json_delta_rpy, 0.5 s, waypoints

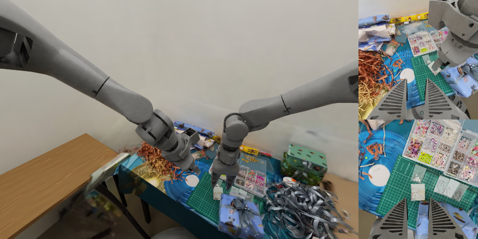R 301 -164 76, 1 0 -100, -16 -99 0, 54. L 313 -35 175, 33 -37 -87, -74 -67 0, 45. Base. Camera -118 25 675, 86 0 -51, 0 -100 0

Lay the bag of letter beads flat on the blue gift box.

{"right": {"position": {"x": -0.4, "y": 3.6, "z": -49.7}, "rotation": {"roll": 0.2, "pitch": -0.3, "yaw": 1.0}, "grip": 0.46}, "left": {"position": {"x": -0.1, "y": 0.1, "z": -0.1}}, "base": {"forward": -0.2, "left": 0.0, "turn_left": 0.0}}
